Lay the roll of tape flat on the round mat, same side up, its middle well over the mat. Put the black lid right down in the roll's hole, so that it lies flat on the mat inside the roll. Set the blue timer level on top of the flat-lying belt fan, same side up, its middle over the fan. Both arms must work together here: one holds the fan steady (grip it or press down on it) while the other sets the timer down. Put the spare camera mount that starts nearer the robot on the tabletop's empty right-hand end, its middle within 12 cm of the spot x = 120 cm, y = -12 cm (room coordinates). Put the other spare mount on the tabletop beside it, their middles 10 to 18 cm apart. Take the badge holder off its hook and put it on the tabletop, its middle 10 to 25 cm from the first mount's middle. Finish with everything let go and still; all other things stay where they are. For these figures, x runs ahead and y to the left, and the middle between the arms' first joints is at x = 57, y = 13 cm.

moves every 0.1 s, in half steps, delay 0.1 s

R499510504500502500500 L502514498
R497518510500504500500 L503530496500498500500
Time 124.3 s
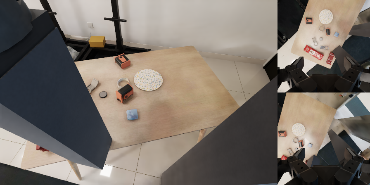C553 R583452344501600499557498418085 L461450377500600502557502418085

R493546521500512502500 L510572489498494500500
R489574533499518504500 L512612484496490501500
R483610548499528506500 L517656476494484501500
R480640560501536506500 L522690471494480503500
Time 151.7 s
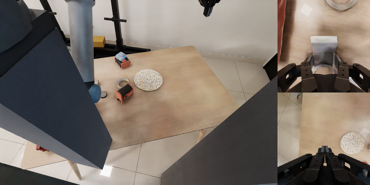C553 R569562395515599507408517464001 L421673351505599487592500538045

R503404462495502493499 L514396504
R502364444493502491499 L535376511500494500490
R500336429491502489499 L552364517500494500490
R493316416491502489499 L585374530500492500490
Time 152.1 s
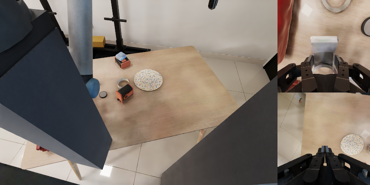C553 R570550390518598505408519464001 L423661352505599487592500539045

R490308408490500486499 L612384537500490498490
R483304401490498485499 L647410550498488498490
R480304396490498485499 L672432558498486498490
R474304392492496483499 L695456565498484500490
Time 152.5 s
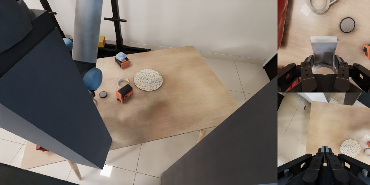C553 R569529381523597502409522464001 L435649356506599488591500542045

R473306389492494483499 L711474569500482500490
R469306389493490481499 L722486571500480500490
R467306387493488481499 L728494573500480500490
R465304386493484479499 L732498574500478500490
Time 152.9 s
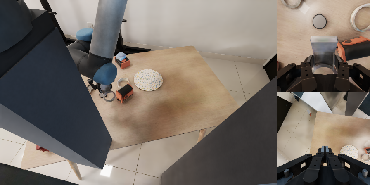C553 R566506368530595499412527461001 L458645365507599488587500549045

R465302388493482479499 L734500576500478500490
R463300388493478477499 L736500577500476500490
R463298388493476477499 L736498579500476500490
R463298386493474477499 L736498579500476500490
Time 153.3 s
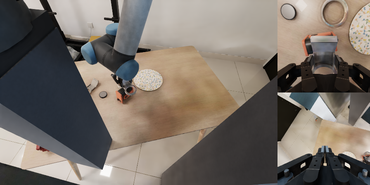C553 R561479353539592498419534453001 L489645375507599489582500558045

R463298386493472477499 L736498579500476498490
R462300382493468477499 L736498579498476498490
R462302378493466477499 L736498579498476498490
R465306374493462477499 L735498580498476500490
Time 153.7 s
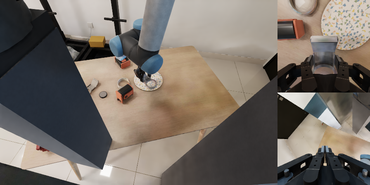C553 R557459341547588500427539444001 L513645383509599490576500565045

R465308370493460479499 L735496580500478500490
R470312365493458479499 L735498580500478500490
R473316359493454481499 L733498580500480500490
R477320356491450481499 L724512577500482500490
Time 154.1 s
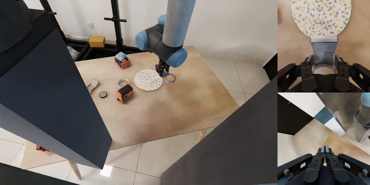C553 R552433324555583507443543430001 L545645394510599490569500572045

R482324352491446481499 L708526571500482500490
R488332349488440482499 L683554561500486500490
R492336348486436482499 L660574552500486500490
R502344349484432482499 L628604542500490502490
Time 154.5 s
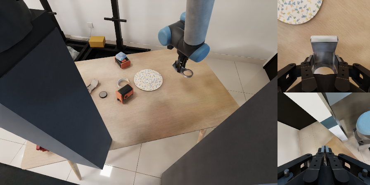C553 R550415308559579515461544419001 L568647402511599491565500576045

R508350352482428481499 L601626532498490502490
R517360357482422481499 L566634521498494502490
R525368364481418479499 L539636511
R531378377481416479499 L518612502
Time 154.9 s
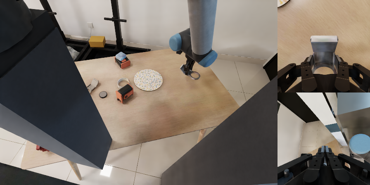C553 R550395288558576529495538408001 L583662408511599492561500579045

R536384386479412479499 L504586499
R540396400481412479499 L497562495
R542404411481412479499 L495544495
R542420427483420479499 L493530495
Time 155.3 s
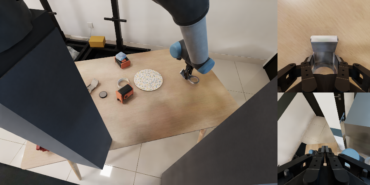C553 R554381274551575542532530410001 L584671408511599492561500579045

R540432441484428482499 L493522495
R532450458488444486499 L493516495500498502515
R524464471491456489499 L493512495500498502515
R515478482495472493499 L493510495500498502515
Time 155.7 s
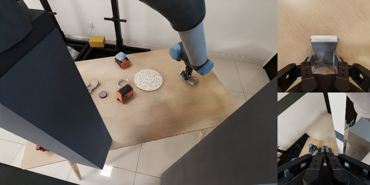C553 R559374268543574551557521421001 L584672408511599492561500579045

R508486489497484495499 L493510495500500500515
R501492494498492498499 L493510495500500500512
R499496496 L493510495
R496498497 L491510495
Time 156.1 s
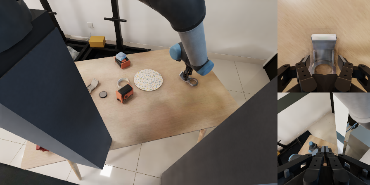C553 R560372266541574553563520425001 L585672408511599492561499580059

L491510495
L491510495
L491510495
L491510495
L493508495
L493508495
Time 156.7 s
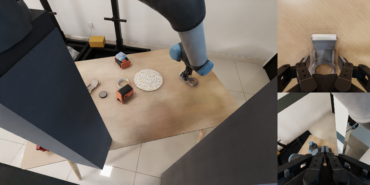C553 R560372266541574553563519425001 L584673408512599492561499579059

L493508495
L494506497
L494506497
L496506497
L496504497
L496504497
L496504497
L496504497
L498504498
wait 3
R506496497498494498499 L496488499
R511492493498488498499 L496474501
R522482487495470495499 L479446503500502502500
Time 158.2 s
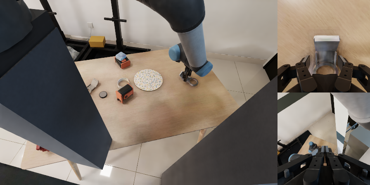C553 R560372266541574554564519425001 L583674407511599492561500579059

R531474480491456491499 L469420508500504500500
R544468474487438488499 L430410507500512500506
R554466473484424486499 L397408504502518498506
R566470477480414485499 L353420498504528499506
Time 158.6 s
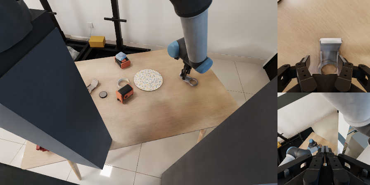C553 R564369263532575558578514439001 L577666407510599491563501578060

R575474482478410483499 L321434494504536499506
R585484495474408482499 L300452489506546499500
R594494507472408480499 L288464487506552499500
R602506524467408477499 L282474486506558499500
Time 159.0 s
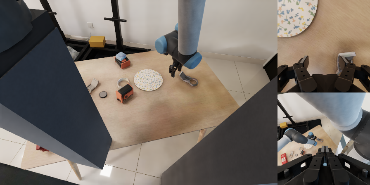C553 R574366262515579559596504471001 L555660405508599491575500566065

R608518539463408475499 L280480486506562501500
R615534560458410470499 L280484486508566501500
R619546577454414467499 L280486486508570501500
R620562595451418463499 L280488484508572499500
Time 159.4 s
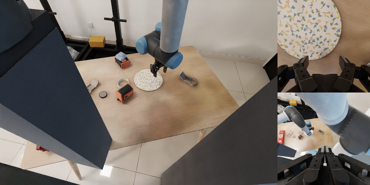C553 R587369266503587549599492509001 L528659403506599491590499544065

R618572609449422459499 L280488484508574499500
R615584621446426452499 L282490484508574499500
R610592628444430450499 L282490484508574499500
R605598633443432446499 L282490484508574501500
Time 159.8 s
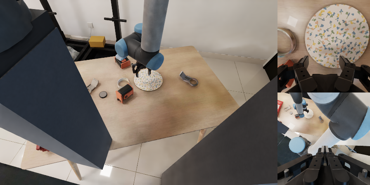C553 R602378279506595530588481543001 L501658400503600493599498515065

R598602637443436444499 L278492484508574501500
R595604636441436444499 L275494479508572501500
R591604635441438444499 L273496479508570501500
R587604633437438443499 L271498477508566501500
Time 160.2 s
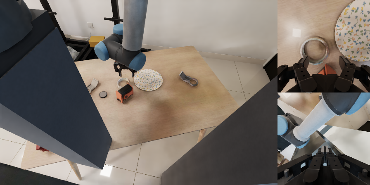C553 R614390296523597510568476569001 L475658399502600496599498484065

R583604630435438443499 L269498475506562501500
R580600626433438444499 L271498475506556501500
R578598624431440446499 L272500473506550503500
R570586608434446455499 L293500476504542503500
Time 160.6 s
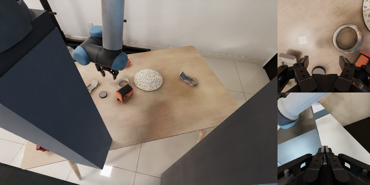C553 R623401309542591495546483587001 L451658397501600498592499462065

R561576597439452459499 L315500477504534503500
R549560573451462471499 L357500481502524500500
R537544555463472479499 L391498483502516500500
R523528535476482487499 L429498488500508500500
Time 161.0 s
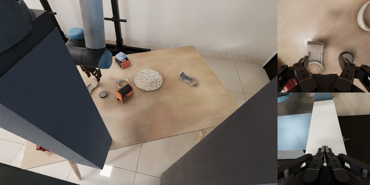C553 R631411322560578483524502597001 L427658394500600500585500447065

R513516520485490492499 L457498492
R507510511491494495499 L476500495
R503504506496496497499 L488500496
R502502502 L494498499
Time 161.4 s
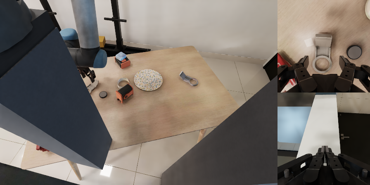C553 R632413324563575481521507598001 L422658394500600500584500446065

hold
hold
hold
L496512499500502500500
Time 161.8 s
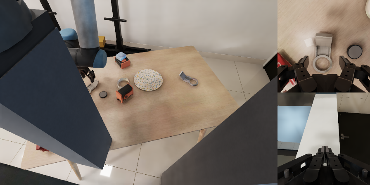C553 R633413325564575481520508598001 L422658393500600500584500446065

L494524497
L494556497500506500500
L493584495500510500500
L495592495500510500500
L495594495500508500500
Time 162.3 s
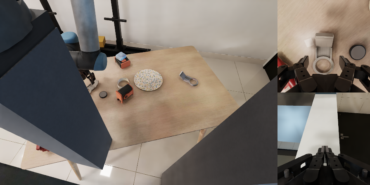C553 R633413325564575482520507598001 L421664393500600500582500443065

L496578497
L498564498
L498546498
L498532498
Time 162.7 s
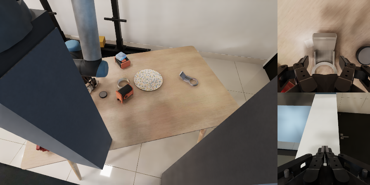C553 R633413325564575482520507598001 L421673393500600500581500442065

L498518498500500500460
L500510498500500500460
L500502498500500500460
L500498498
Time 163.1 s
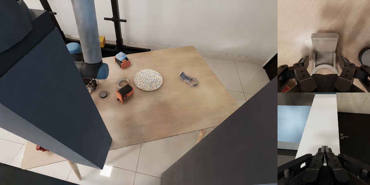C553 R633413325564575482520507598001 L421675393500600500581500442051

L500496500500500500460
L500494498500500500460
L500494502500500500460
L501494504500500500460
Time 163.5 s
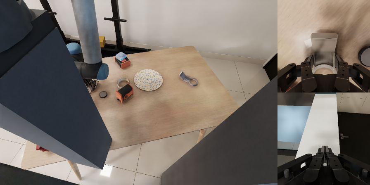C553 R633413325564575482520507598001 L421675392500600499581500442045

L501494506
L501494506
L501494506
L501496506
L501496506
L501496508
L501496508
L501496508
L501496508
R503506506494498497499 L501480508
R507510511490496497499 L501466508
R517522526479488491499 L507426505502496500490
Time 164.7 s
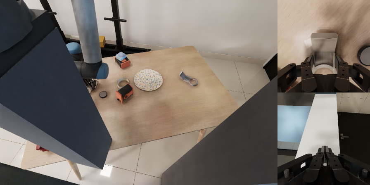C553 R633413325564574481519508598001 L421674392500600499581500442045

R527532538470482486499 L516394502502492500490
R543546554454472480499 L536374501502484500490
R555558568441466476499 L557364500502478500490
R564568575431460474499 L591374496500472500490
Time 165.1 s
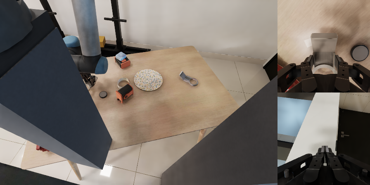C553 R636418330570567476512521597001 L423662392500600500584500445045

R570574578423458473499 L620386494500466500490
R576578579419458475499 L655410491500456500490
R578580577414460476499 L683432491500448500490
R583584574412462478499 L704456487502440500490
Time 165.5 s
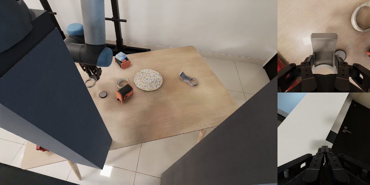C553 R645426340581550471500550586001 L438649392500600499591500459045

R585586572410464480499 L720472488502434500490
R590588569409466484499 L726484484502428500490
R592590567409468486499 L730492485502424500490
R596592564409470488499 L730496483500422500490
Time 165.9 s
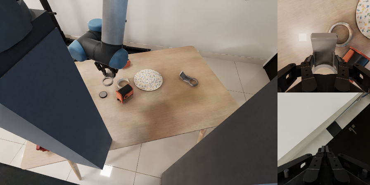C553 R655437349589531468494579561001 L464646390499600500599500486045

R599596560409470490499 L732498483500420500490
R603598556409472490499 L734498485500418498490
R606602553408472492499 L734498483500418498490
R610606549410474492499 L736498484500418498490
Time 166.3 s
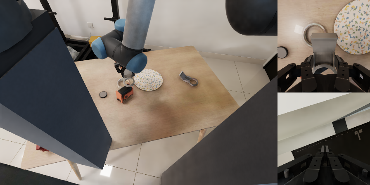C553 R667448357594515470493596526001 L491646389499600500598501519045

R613610546410476494499 L736498484500420500490
R615614542412476496499 L738500484500422500490
R618618538413478498499 L738502484500424500490
R620624535415478501499 L730514485502430500490
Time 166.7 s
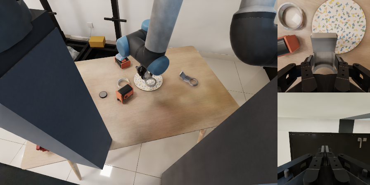C553 R681461363597502477495599489001 L519646387499600499586501551045

R621630531417480503499 L722524484502436500490
R622636527420482507499 L700548487502446498490
R620640522422482508499 L676570486500452500490
R621646518426484512499 L639602487500460500490
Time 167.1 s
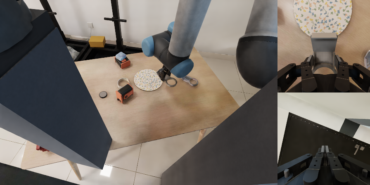C553 R695477366599497485496590456001 L545650386500600500570500571045

R619650516427484514499 L611626489500466500490
R613652511433486519499 L574632490500476500490
R608650509437488522499 L546632490500484500490
R592636504447492521499 L523608493500490500490
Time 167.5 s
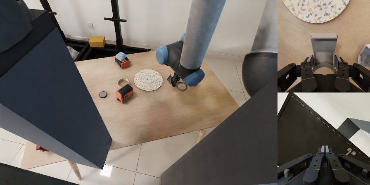C553 R707492368600499491495575434001 L557662385500600500561500579045

R581622501455494520499 L509584493
R561594500466496515499 L501558494
R544572500474496513499 L497542494
R528546500483498508499 L495528493
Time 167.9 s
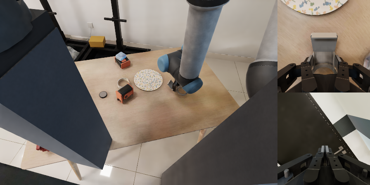C553 R718508368600506494491559419001 L560672385501600500558499581045

R516528500491498505499 L495520495
R510516499495500503499 L493514495498500502515
R504508501 L495510495498500502515
R502504500 L493508495498500502515
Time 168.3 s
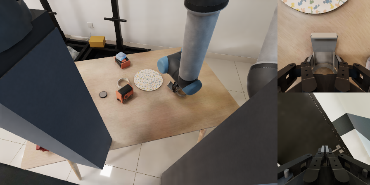C553 R720511368599508494490555417001 L560674385500600500558500581045

L493508495500500502515
L493508495500500502512
L495506495
L495506495
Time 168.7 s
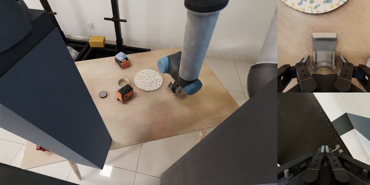C553 R720511368599509494490555417001 L560674385500600500558500581059

L495506495
L495506495
L495506495
L494506497
L494506497
L496504497
hold
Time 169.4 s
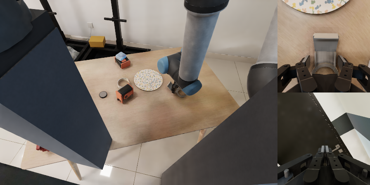C553 R720511368599509494490555417001 L559674384499600500558500581059

hold
hold
R506508499500500500523 L500486500
R512518498498500502523 L500470500
R531554496489500509523 L487438504500500498468
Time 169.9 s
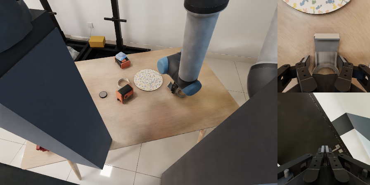C553 R720511368599509494490555417001 L559674384499600500558501581059

R549588495480500515523 L478408511500500498468
R568632491468502526514 L444396523500500498468
R581664485461504535500 L411394534
R586688477460508541500 L367410546500500498483
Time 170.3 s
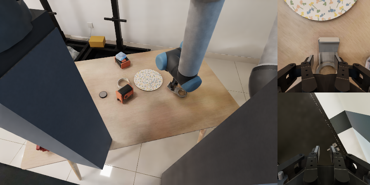C553 R726522367599515492486547413024 L554665385499600500558501581030

R585704469460512545500 L333426556
R580712460462518545500 L308448563
R575716452464524545500 L291464566
R566718442468530542500 L283476569
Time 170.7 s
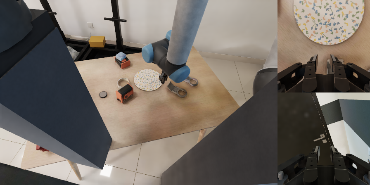C553 R737546363594530483474528408024 L533658391499600500558501581028

R559714435473534539500 L279482569
R550710430477540533500 L279486569
R543708423480544528500 L281488569
R533704418483548518500 L300490562
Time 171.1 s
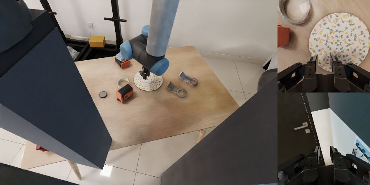C553 R743569356585541468459514410024 L509657398499600499558501581028

R528702415484550512500 L319492556
R519696408486550502500 L357494543
R513694405487550494500 L391496532
R506686398485546488500 L429496521
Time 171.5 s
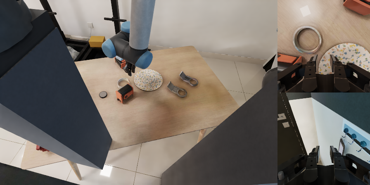C553 R746598344573543446439505421024 L485656406500600500558500581028

R500678393482542481500 L458496512
R498654397478532481500 L477498505
R495632402476524483500 L490498503
R496596423477514489500 L494498501
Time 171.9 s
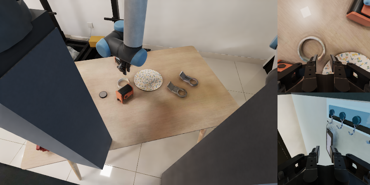C553 R746619331565533432427504432024 L481656407500600500558500581028

R498568441479508493500 L498498502
R501540464484504496500
R503520480490502499500
R503508490
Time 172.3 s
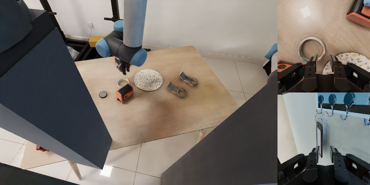C553 R745627324564526427425501434024 L480656407500600500558500581028

R504500499
R504496503
R505496505
R505494505
